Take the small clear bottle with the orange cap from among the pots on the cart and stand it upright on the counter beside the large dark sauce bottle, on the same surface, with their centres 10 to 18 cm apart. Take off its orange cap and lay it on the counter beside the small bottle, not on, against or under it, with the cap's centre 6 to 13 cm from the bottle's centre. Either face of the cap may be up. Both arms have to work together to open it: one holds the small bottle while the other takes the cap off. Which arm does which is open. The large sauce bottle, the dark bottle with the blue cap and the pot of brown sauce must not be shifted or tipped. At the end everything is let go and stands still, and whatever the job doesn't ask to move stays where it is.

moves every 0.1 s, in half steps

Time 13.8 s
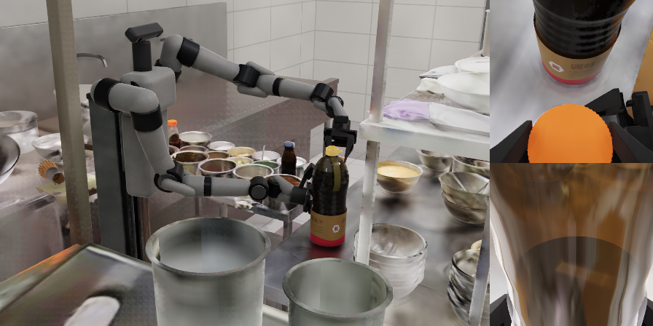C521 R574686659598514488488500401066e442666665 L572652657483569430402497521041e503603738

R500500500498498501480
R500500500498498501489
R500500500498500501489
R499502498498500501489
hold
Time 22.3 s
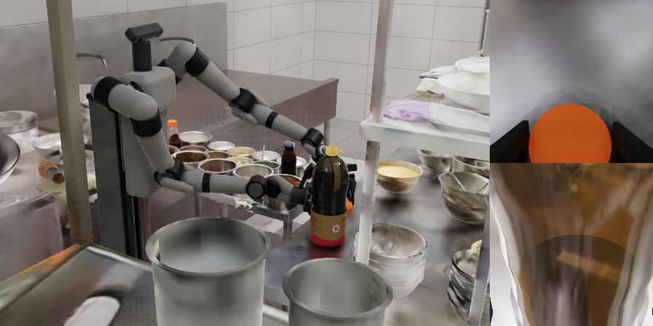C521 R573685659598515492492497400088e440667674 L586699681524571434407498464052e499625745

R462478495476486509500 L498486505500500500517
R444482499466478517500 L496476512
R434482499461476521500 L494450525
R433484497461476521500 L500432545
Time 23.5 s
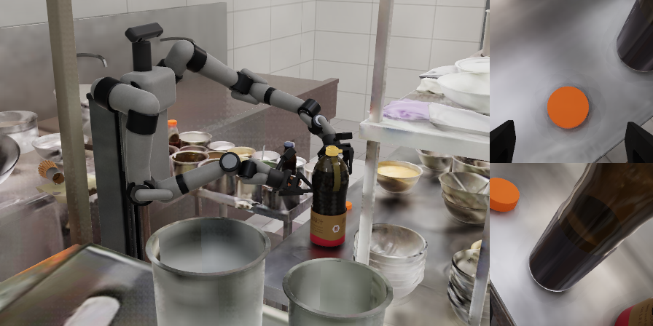C521 R552677659591540508527454415088e422672651 L583675690523570433406499466061e498613764

R502494499 L500504504
R502492499 L500504504
R502492499 L499504503
R500494500
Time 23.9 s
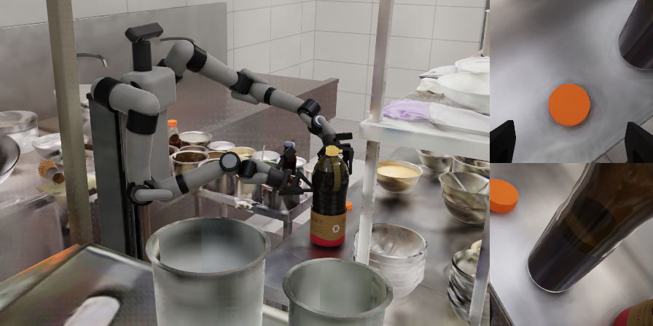C521 R552676659592539507527454415088e422672651 L583675690524571434406499465061e498613764

hold
hold
hold
hold
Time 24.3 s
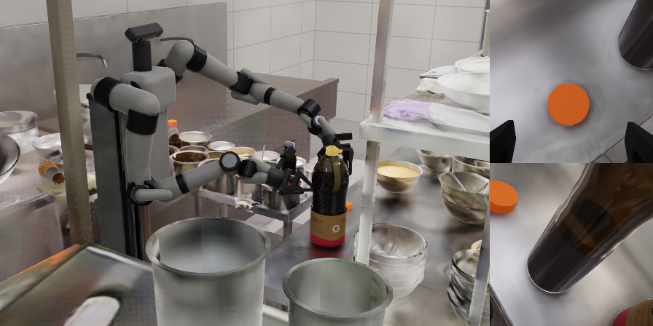C521 R552676659592539508527454415088e422672651 L583676690524571434406499465061e498614764

hold
hold
hold
hold
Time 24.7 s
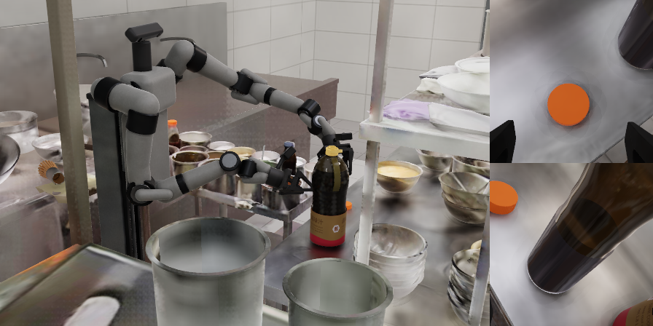C521 R552676659592539508527454415088e422672651 L583676690524571434406499465061e498614764

hold
hold
hold
hold
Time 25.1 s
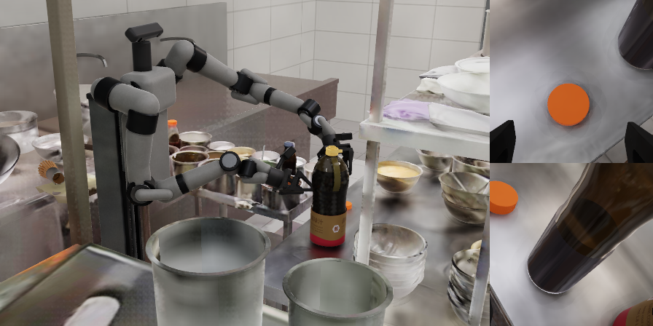C521 R552676659592539508527454415088e422672651 L583676690524571434406499465061e498614764

done
